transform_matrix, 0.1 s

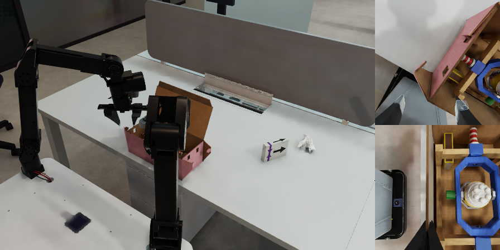R 274 -42 91, 3 58 -81, 100 -3 1, 3. L 288 111 126, 17 8 -98, 51 -86 2, 52. Camera -411 -663 833, 67 48 -57, 58 -81 0
right matrix: 0.021 0.999 0.029 0.274 0.812 -0.034 0.582 -0.042 0.583 0.011 -0.813 0.091; gripper: 0.003
left matrix: 0.845 0.507 0.172 0.288 0.501 -0.862 0.078 0.111 0.188 0.020 -0.982 0.126; gripper: 0.052

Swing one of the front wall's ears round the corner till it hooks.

right matrix: 0.022 1.000 0.014 0.271 0.822 -0.026 0.569 -0.044 0.569 -0.001 -0.823 0.085; gripper: 0.000
left matrix: 0.845 0.513 0.150 0.284 0.506 -0.859 0.082 0.112 0.171 0.006 -0.985 0.124; gripper: 0.053
